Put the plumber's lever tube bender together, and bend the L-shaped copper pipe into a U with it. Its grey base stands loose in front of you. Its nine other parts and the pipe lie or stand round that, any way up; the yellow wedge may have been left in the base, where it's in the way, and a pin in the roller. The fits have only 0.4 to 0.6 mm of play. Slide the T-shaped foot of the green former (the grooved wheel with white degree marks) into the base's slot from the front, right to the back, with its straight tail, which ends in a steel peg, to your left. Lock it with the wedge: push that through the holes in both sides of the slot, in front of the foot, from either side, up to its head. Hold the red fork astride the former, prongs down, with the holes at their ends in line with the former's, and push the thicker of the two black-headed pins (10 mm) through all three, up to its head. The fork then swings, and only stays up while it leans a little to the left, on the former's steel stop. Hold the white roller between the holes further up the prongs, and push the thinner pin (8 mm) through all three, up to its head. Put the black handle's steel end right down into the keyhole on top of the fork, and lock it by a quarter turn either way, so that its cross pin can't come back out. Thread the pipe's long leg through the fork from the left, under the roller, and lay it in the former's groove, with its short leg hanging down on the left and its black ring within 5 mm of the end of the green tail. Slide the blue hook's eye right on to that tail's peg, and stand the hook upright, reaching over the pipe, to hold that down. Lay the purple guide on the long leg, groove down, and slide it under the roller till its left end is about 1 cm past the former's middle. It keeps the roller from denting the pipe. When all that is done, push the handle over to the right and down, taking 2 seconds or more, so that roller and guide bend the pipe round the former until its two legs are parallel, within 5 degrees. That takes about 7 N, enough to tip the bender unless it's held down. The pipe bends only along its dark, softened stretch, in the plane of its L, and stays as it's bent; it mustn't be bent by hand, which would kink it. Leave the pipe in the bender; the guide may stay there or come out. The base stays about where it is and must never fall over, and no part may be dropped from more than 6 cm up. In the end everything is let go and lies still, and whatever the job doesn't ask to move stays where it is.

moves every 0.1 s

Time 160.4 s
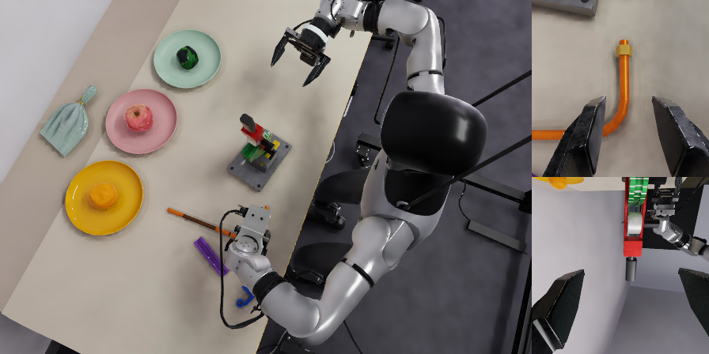C573 R512690370444522420582502443080e575667385 L497736294520585549593499463038e517674244

L499514503
L499512503
L500510502
L500509502
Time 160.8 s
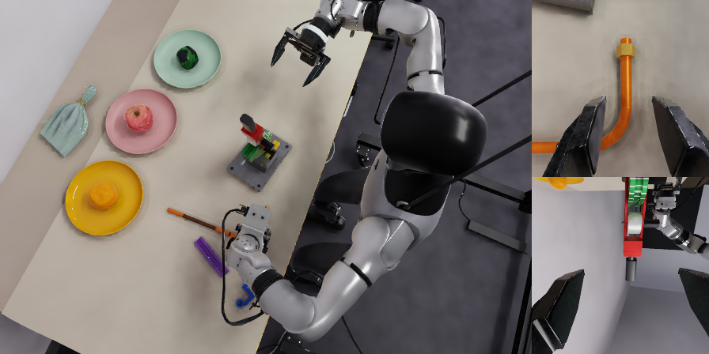C573 R512690370444522420582502443080e575667385 L497740295520585549593499463038e516676246

L500507501
L500507501
L500508501
L500507501
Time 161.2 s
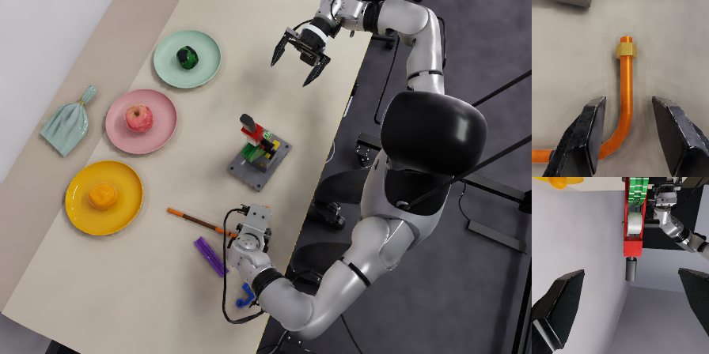C573 R512690370444522420582502443080e575667385 L497742296520585549593499463038e515678246

L500505500
L499502499
hold
hold
L499501499
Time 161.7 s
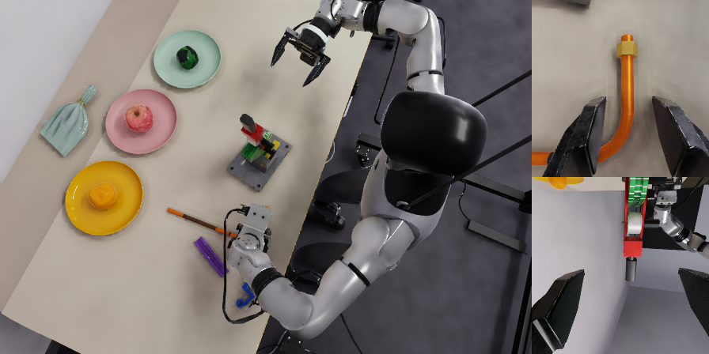C573 R512690370444522420582502443080e575667385 L497743296520585549593500463038e515678246

L498501499
L498501499
L499501499
hold
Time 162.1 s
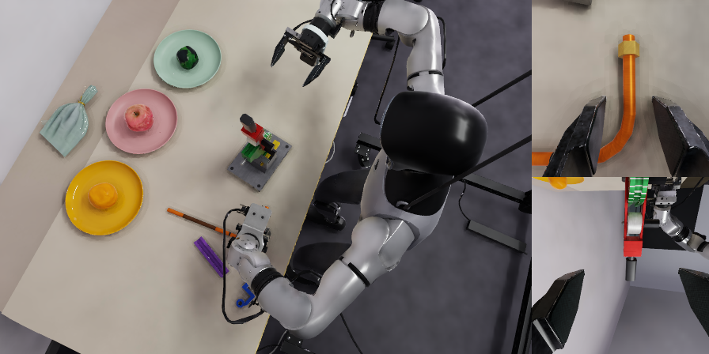C573 R512690370444522420582502443080e575667385 L497743296520585549593500463038e515678247

hold
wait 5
L500501499500500500462
L500501499500500500462
L500501499500500499477
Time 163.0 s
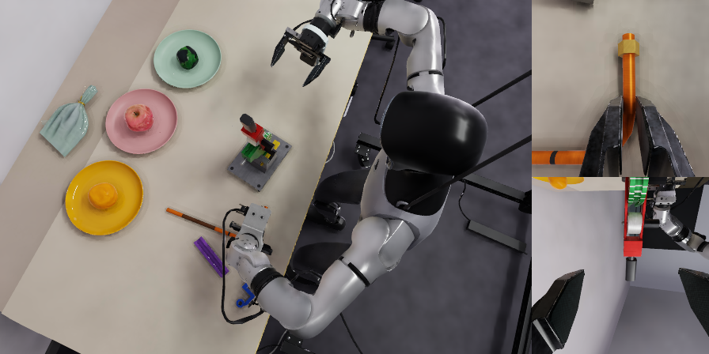C573 R512690370444522420582502443080e575667385 L496743296519585549593501463010e515678247

L501501499500500499492
L501501499500500499492
L501501500500500499492
L501491499
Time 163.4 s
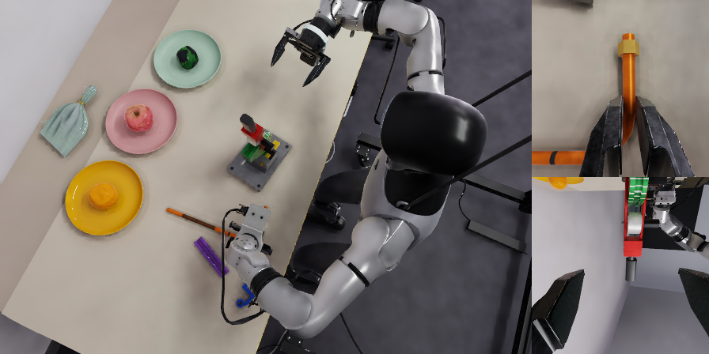C573 R512690370444522420582502443080e575667385 L496743296519585549593500463010e515678247

L501481500
L502472501
L502466506503501500492
L501475506503501501492
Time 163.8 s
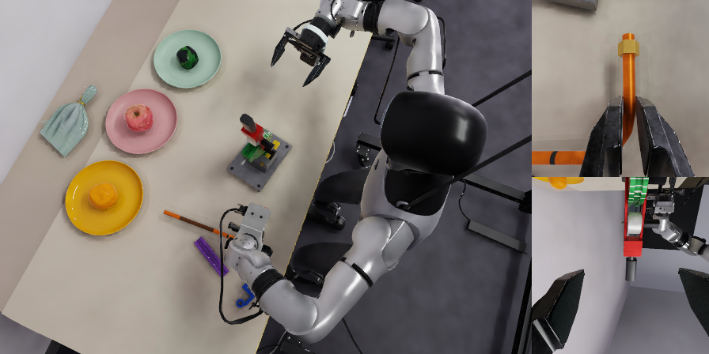C573 R512690370444522420582502443080e575667385 L496736294519586547593499464010e516674245

L501486506503501500492
L500493506503501500492
L498493505503501501492
L498493505503501501492
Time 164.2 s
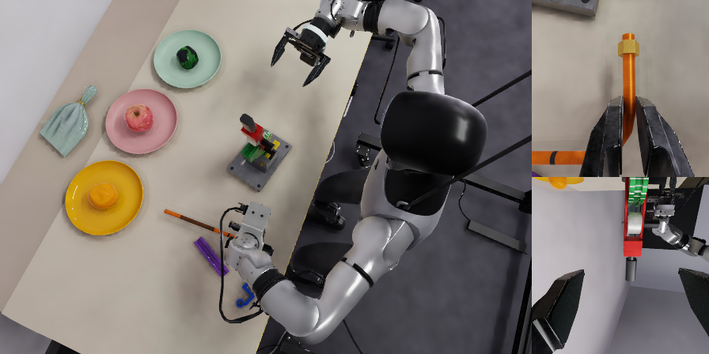C573 R512690370444522420582502443080e575667385 L497735294520586547593498464010e517673245

L498494505503501501492
L499495504
L499497502
L499498501
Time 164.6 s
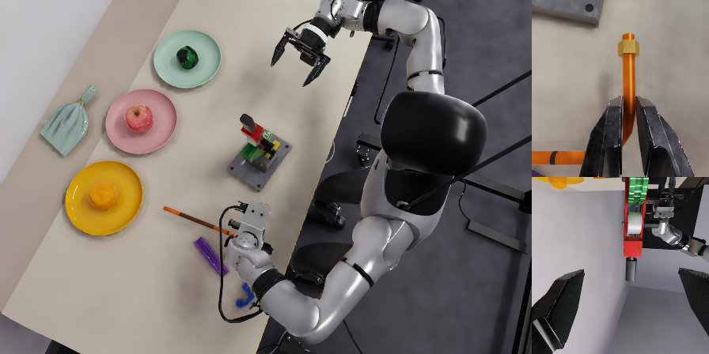C573 R512690370444522420582502443080e575667385 L497734295520585548593499463010e517673245

hold
hold
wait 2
L499499498499503504492
L498499496498506508492
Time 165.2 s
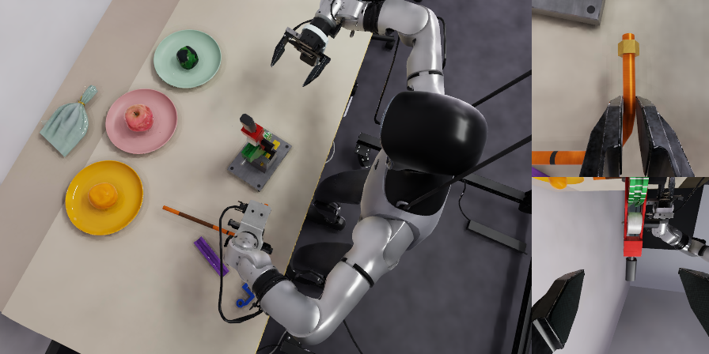C573 R512690370444522420582502443080e575667385 L496733295519586548592501462010e517673244

L497499493496510513492
L496499492495513516492
L495499490494514517492
L496500490494515518492
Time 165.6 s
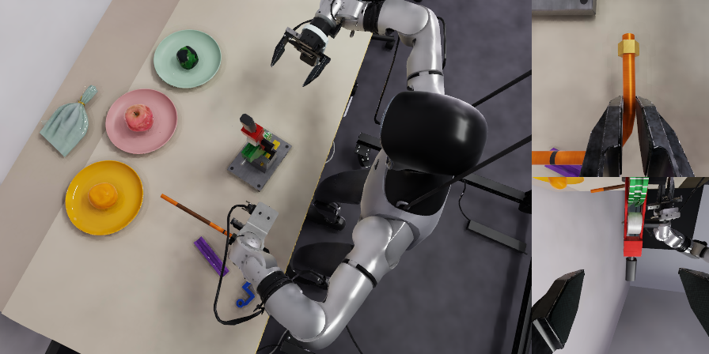C573 R512690370444522420582502443080e575667385 L494732292509590542585515449010e519670243

L496500490494515518492
L496500490494515518492
L495500490494515518492
L495500490494515518492
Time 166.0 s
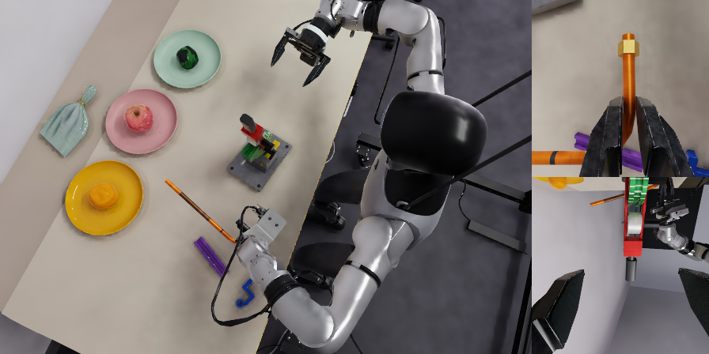C573 R512690370444522420582502443080e575667385 L493731289497593536572527436010e521668241

L491498490493515517492
L488497489493515517492
L478493488494515517492
L470489487494515518492
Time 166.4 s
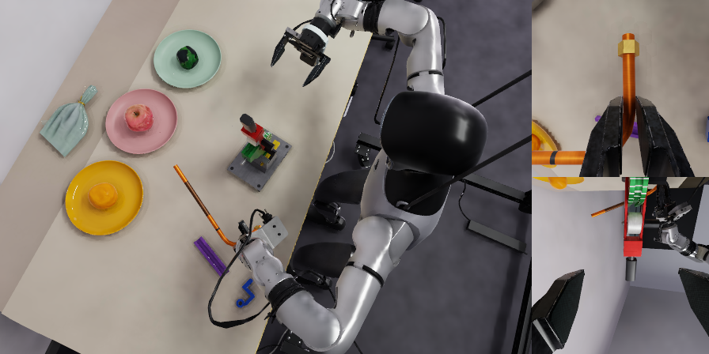C573 R512690370444522420582502443080e575667385 L487729285482593531550536421010e523666240

L463486486494514518492
L461485485494513518492
L473490490496509512492
L473490491496509512492
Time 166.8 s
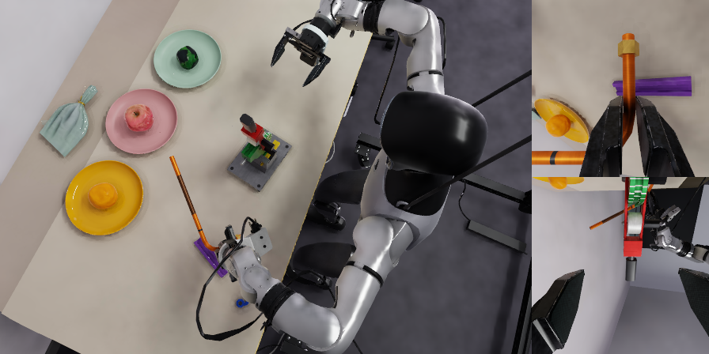C573 R512690370444522420582502443080e575667385 L476724281470591529532539413010e523666241

L469488491495511514492
L474490491496508512492
L473490490496509512492
L468488490496510514492
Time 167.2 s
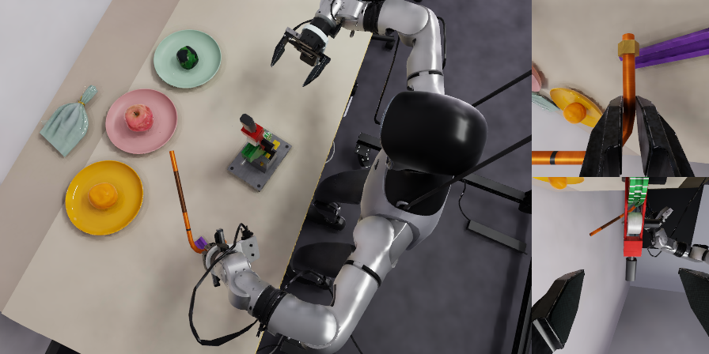C573 R512690370444522420582502443080e575667385 L468721279462587530518539410010e521666241

L473490490496508511492
L475490490495508512492
L475490492495510513492
L478491494496508511492
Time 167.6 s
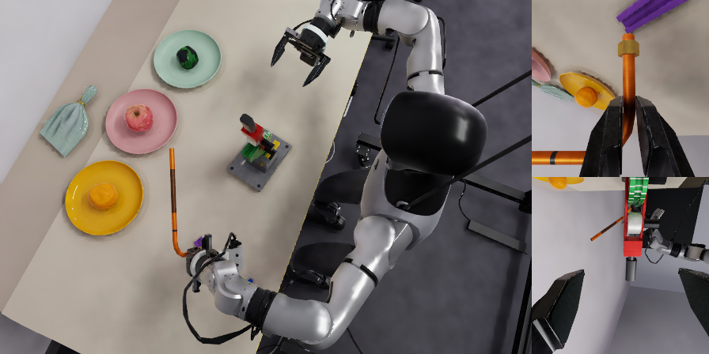C573 R512690370444522420582502443080e575667385 L458717276451582531500535406010e519667243

L485495497496508512492
L490496501496510515492
L494497506495513518492
L498498508494514519492
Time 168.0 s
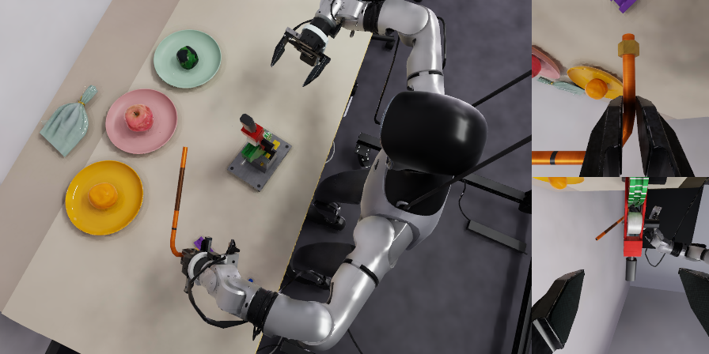C573 R512690370444522420582502443080e575667385 L455716276444576533485530406010e519667243

L500499510494514519492
L501499512495514519492
L501498512495514519492
L501498511495513519492
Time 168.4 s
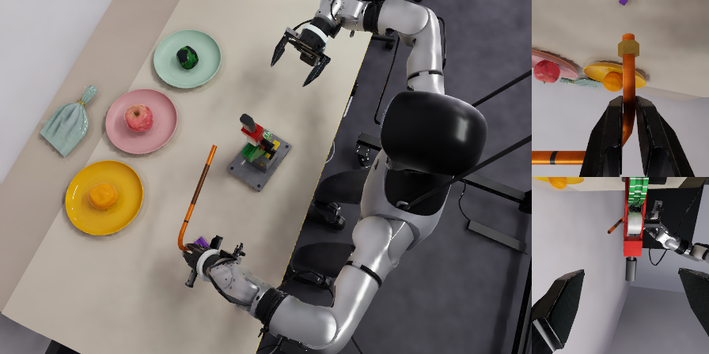C573 R512690370444522420582502443080e575667385 L456717279434564539463518409010e522668241

L500498508497510514492
L500498507497509513492
L501498506496510513492
L502500506496509512492
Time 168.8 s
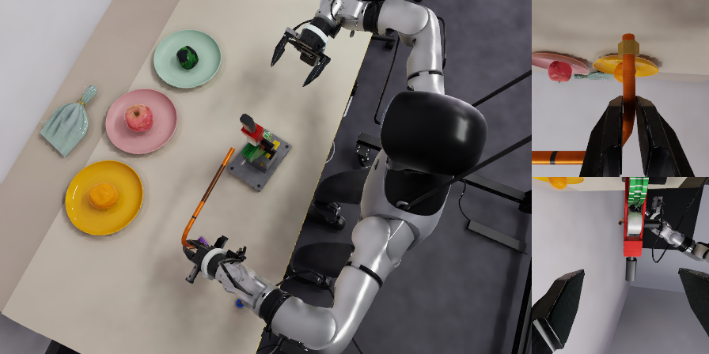C573 R512690370444522420582502443080e575667385 L456716281430556544452508413010e522668240

L502499507497508511492
L502499507497508511492
L502500506498507508492
L501501504499504504492
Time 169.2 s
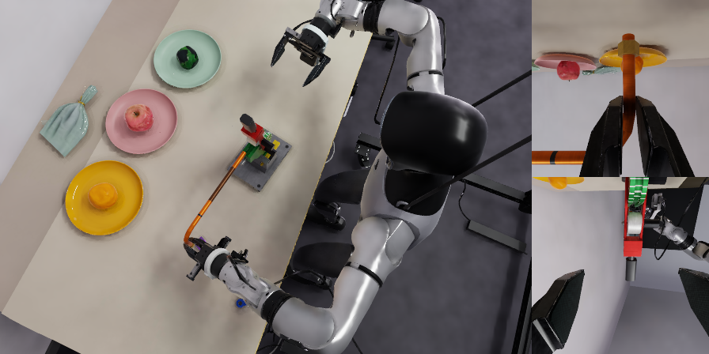C573 R512690370444522420582502443080e575667385 L457716283428550548445500416010e523669240

L501501503
L501501502
hold
L501501502
hold
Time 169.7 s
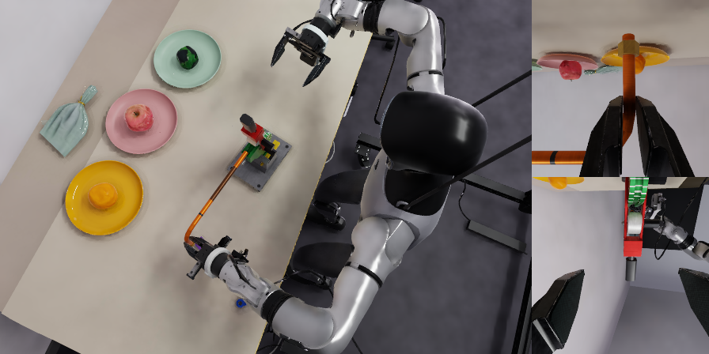C573 R512690370444522420582502443080e575667385 L457716283428550548444500417010e522669240

hold
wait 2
L501502502
L502503505499501500492
L502503506
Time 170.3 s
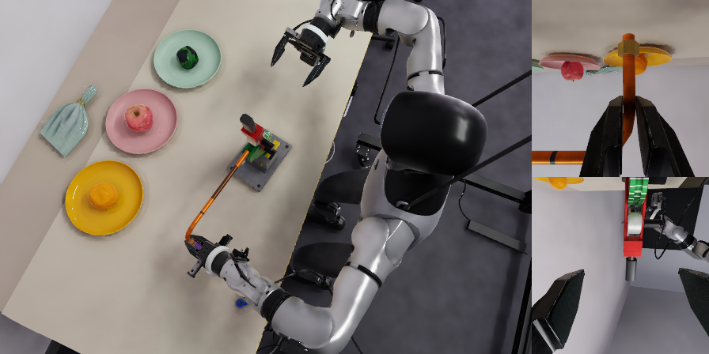C573 R512690370444522420582502443080e575667385 L457717284428550549444499417010e522670240

L501503506499501499492
L501503506
L501503507499501499492
L501502505
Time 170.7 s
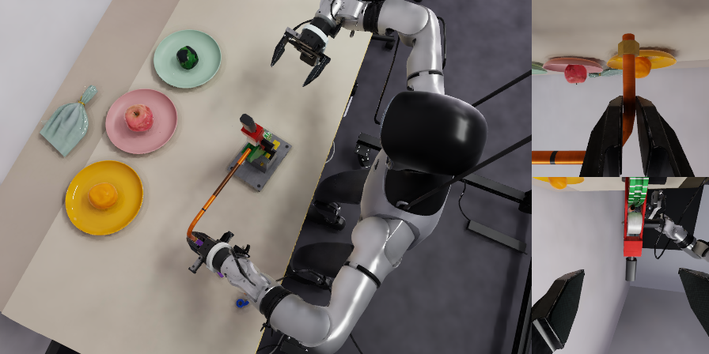C573 R512690370444522420582502443080e575667385 L458718287429551549443499418010e521671241

L502501506
L503500506
L504500507
L504499508
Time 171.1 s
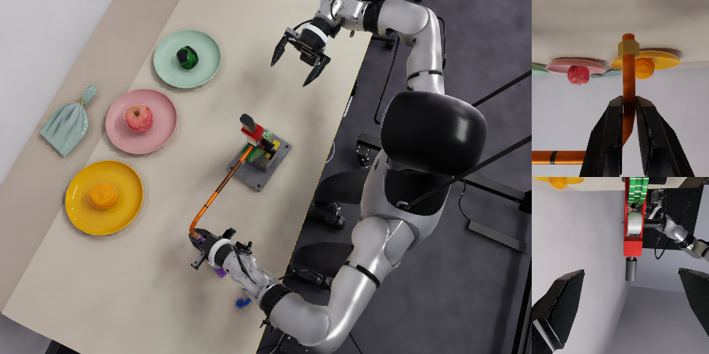C573 R512690370444522420582502443080e575667385 L459719289429551549442499418010e521671241

L505499508
L505499508
L505499508
L504500508
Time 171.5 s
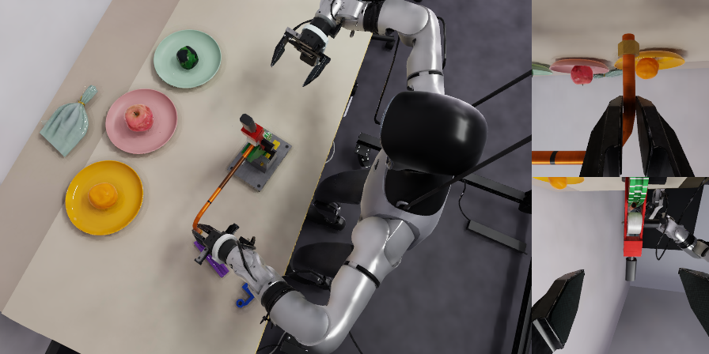C573 R512690370444522420582502443080e575667385 L461719291429551549443499418010e521671241

L504500508
L505499507
L505499507
L505499508
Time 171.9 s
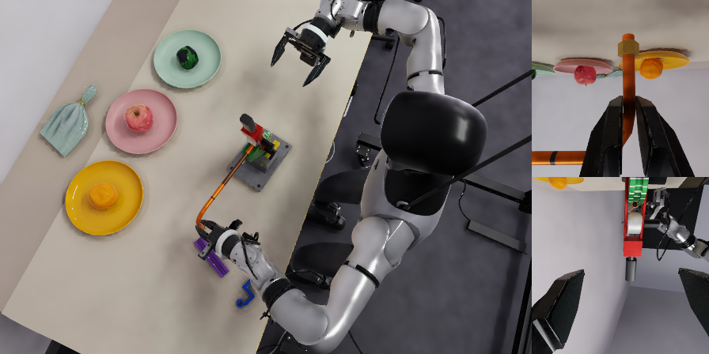C573 R512690370444522420582502443080e575667385 L462719293429551549443499418010e520671241

L504499508
L505499508
L504499506
L502499504
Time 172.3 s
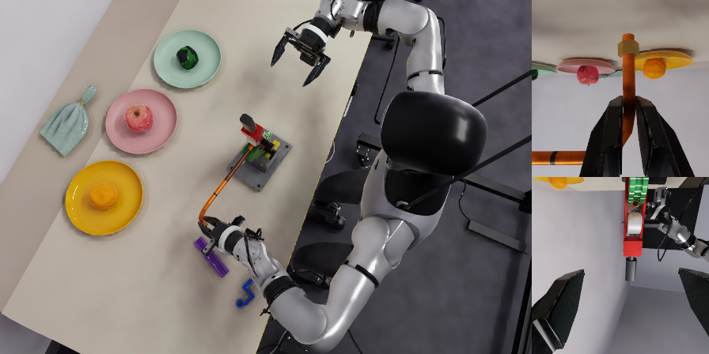C573 R512690370444522420582502443080e575667385 L463719295429551549443499418010e520672242

L501499503
L501499502
L500499502
L500499502
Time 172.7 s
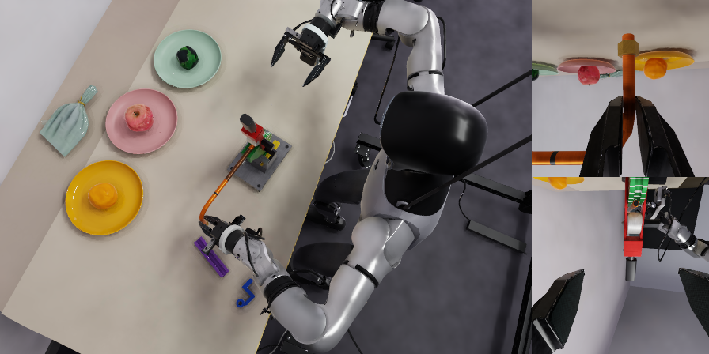C573 R512690370444522420582502443080e575667385 L464719296429551549442499418010e520672242

hold
hold
hold
L505500507
L510500514
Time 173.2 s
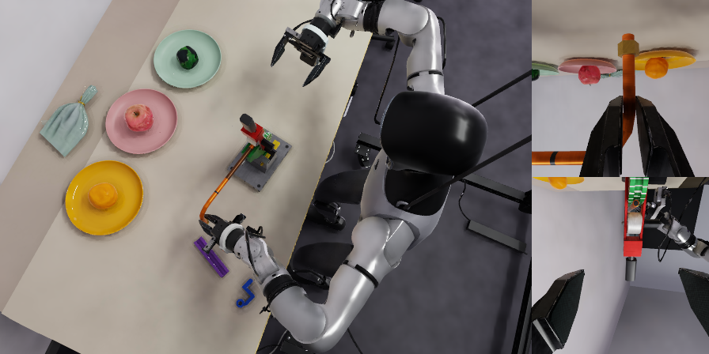C573 R512690370444522420582502443080e575667385 L464719296429551549442499418010e520672242

L516500521
L518500524
L519500525
L519499525
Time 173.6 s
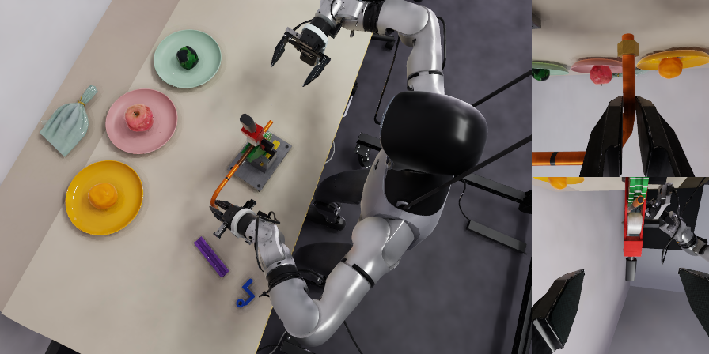C573 R512690370444522420582502443080e575667385 L470719305429551549442498418010e517675244

L518499524
L516499521
L513500516
L510500513499500500492
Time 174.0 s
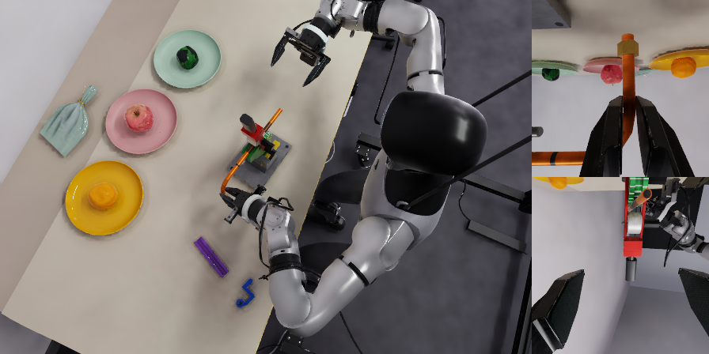C573 R512690370444522420582502443080e575667385 L475719312429551549442498418010e514678248

L509500511
L508500509
L507501508
L507501508
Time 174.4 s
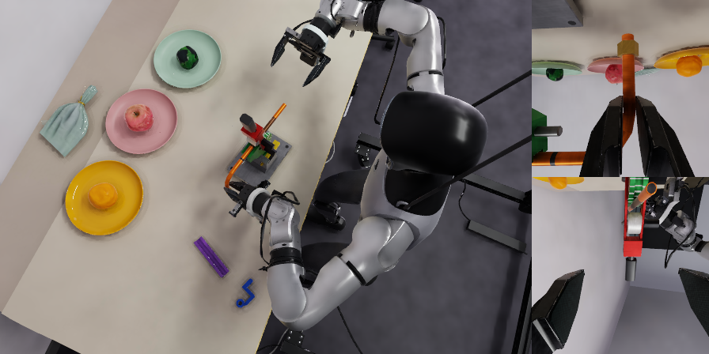C573 R512690370444522420582502443080e575667385 L477718315429551548443497418010e513679250

L505501506
L505502505
L506503506
L505503505
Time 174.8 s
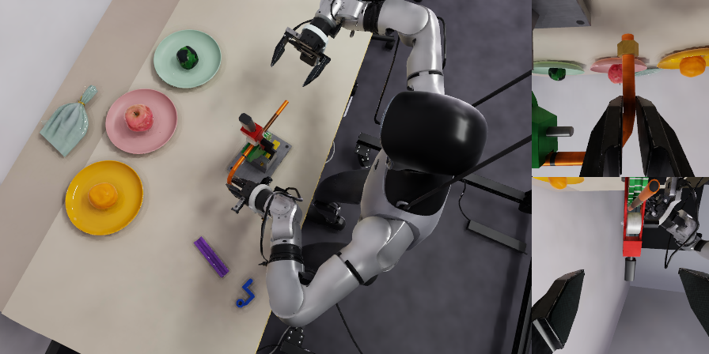C573 R512690370444522420582502443080e575667385 L478719317429551548443498418010e512680251

L504503502
L503503501
L503503501
L503503500
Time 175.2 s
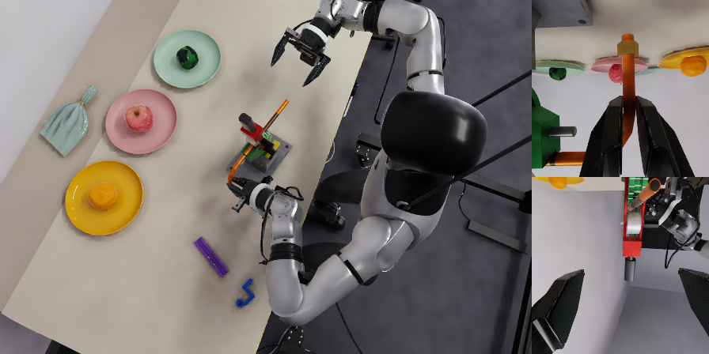C573 R512690370444522420582502443080e575667385 L479719318429551548443498418010e511681252

L503503500
L502502500
L502502500
L502502500
L501502500
L501502500
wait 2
L501501500499500499516
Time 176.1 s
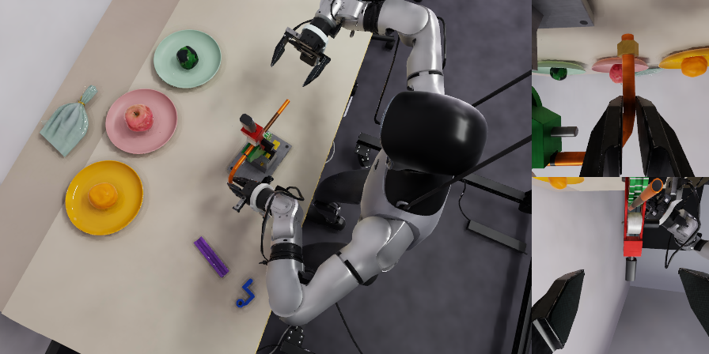C573 R512690370444522420582502443080e575667385 L479719318429551549442497418011e511681252

L501501500499500499516
L500500500501500499512
L498496501
L498496501
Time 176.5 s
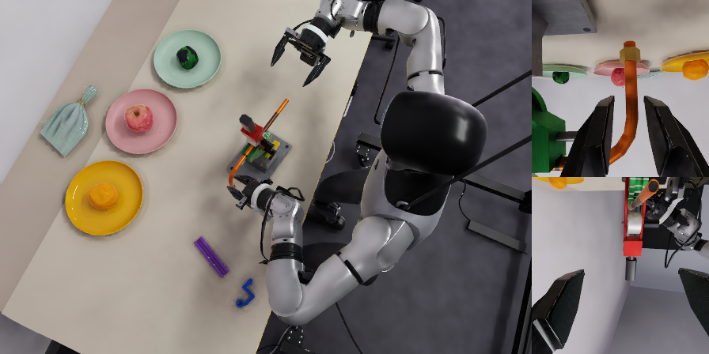C573 R512690370444522420582502443080e575667385 L480720318430552549442497419024e511681252

L498497499
L498498499
L501496498
L505495497
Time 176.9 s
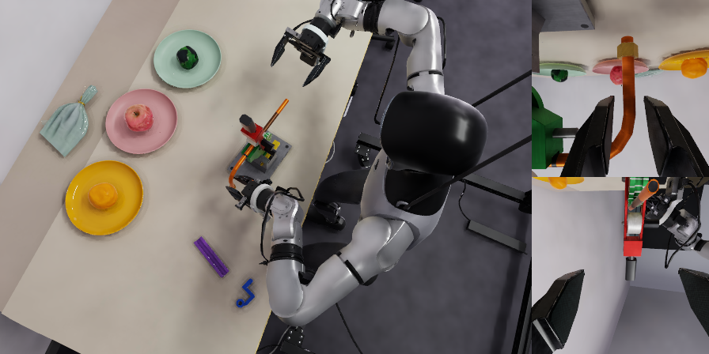C573 R512690370444522420582502443080e575667385 L480719317430552549442498419024e512680251

L511491493500500501500
L515488490
L519487487501499500500
L522487485
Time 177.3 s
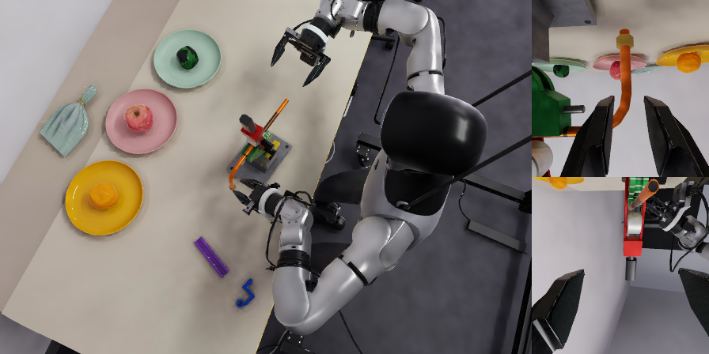C573 R512690370444522420582502443080e575667385 L484715313429551548443498418024e514677248

L517489482502494497537
L510492481502490495537
L502497479503485491523
L497499476504481490505
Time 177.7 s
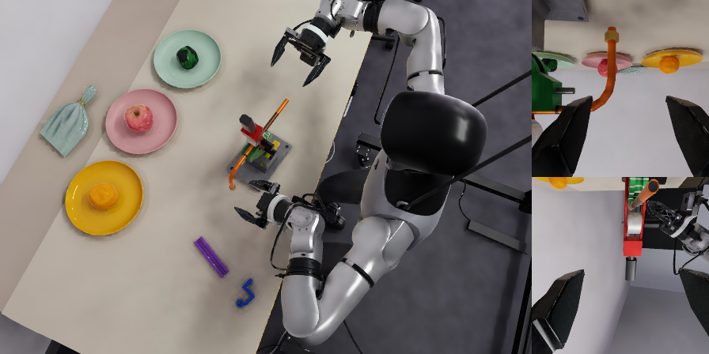C573 R512690370444522420582502443080e575667385 L487711307426553540454503411061e517674244

L494501474504479489500
L494502474504479489500
L495505473503479489500
L497506473503479490500
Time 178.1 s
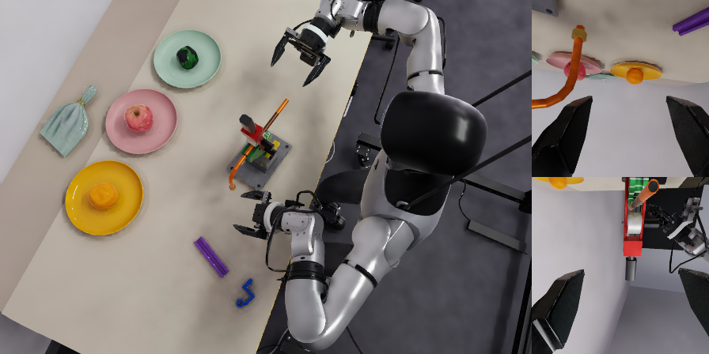C573 R512690370444522420582502443080e575667385 L485711298424561524479512403061e519671243

L499509471502479490500
L501512469501478490500
L502513469500478491500
L502514469500478491500
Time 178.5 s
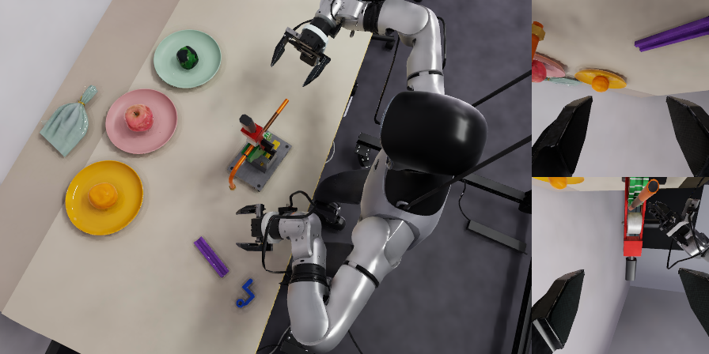C573 R512690370444522420582502443080e575667385 L485714288427568506505515401061e520671242

L503514468500479491500
L504515467499478491500
L506517466498477491500
L509519467498477491500
